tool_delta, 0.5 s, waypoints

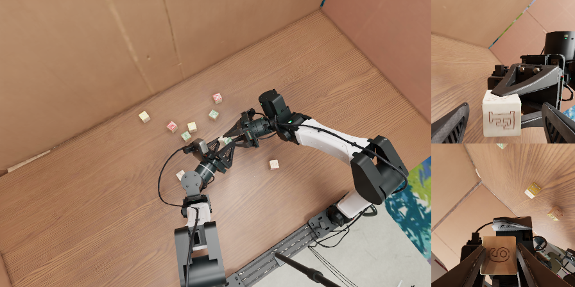R 42 791 266, -91 35 -24, 42 68 -60, 29. L 32 794 253, 57 -1 82, 58 -70 -41, 69. Camera 958, 0 95 30, 100 0 0

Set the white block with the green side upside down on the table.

R500500500500500500489 L501498500501501500495
